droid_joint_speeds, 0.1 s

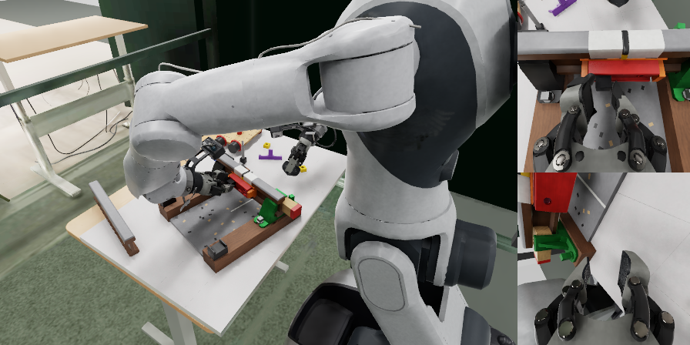R joints -24 -28 -20 -104 17 -8 15, 276 -105 67, 11 76 -64, 32 -64 -70, 39. L joints 7 -64 45 -57 56 -36 51, 375 84 93, -23 -83 -51, -96 26 0, 20. Camera -114 660 698, 44 -67 -60, -83 -55 0

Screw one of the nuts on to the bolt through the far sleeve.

[0.30, 0.03, -0.06, -0.15, -0.35, 0.39, 0.48, 0.69, 0.00, 0.00, 0.00, 0.00, 0.00, 0.00, 0.00, 1.00]
